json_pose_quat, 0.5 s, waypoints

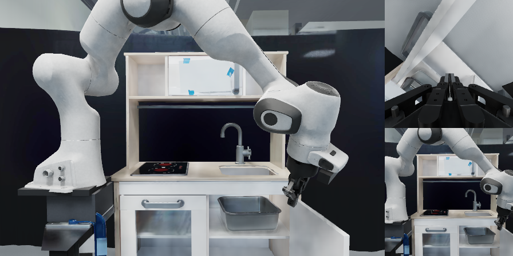R 627 -58 213, -2 45 -89, -70 -64 -31, 2. Camera 371 -753 437, -4 100 -3, 100 4 0
{"arm": {"position": [0.627, -0.058, 0.213], "rotation": [0.212, -0.901, 0.367, 0.096], "gripper": 0.002}}

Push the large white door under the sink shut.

{"arm": {"position": [0.762, -0.116, 0.201], "rotation": [0.049, -0.966, 0.233, -0.104], "gripper": 0.000}}
